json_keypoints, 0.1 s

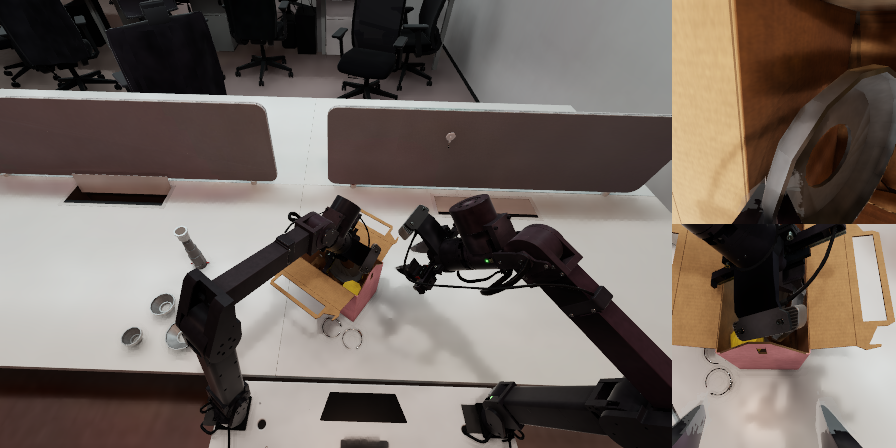R 241 -77 300, 39 54 -75, 81 -59 0, 60. L 367 38 158, 43 -32 -85, -69 49 -53, 6. Camera -100 75 817, 64 0 -77, 2 -100 2
{"right": {"points": [193.8, -141.8, 389.7, 208.1, -53.8, 299.9, 273.1, -101.1, 299.9]}, "left": {"points": [316.0, 76.2, 259.3, 358.3, 44.7, 150.7, 376.2, 31.9, 164.5]}}

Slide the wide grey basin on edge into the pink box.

{"right": {"points": [193.8, -141.8, 389.8, 208.3, -53.8, 300.1, 273.0, -101.0, 300.0]}, "left": {"points": [319.8, 74.3, 249.4, 358.9, 44.8, 139.3, 373.2, 34.6, 148.9]}}
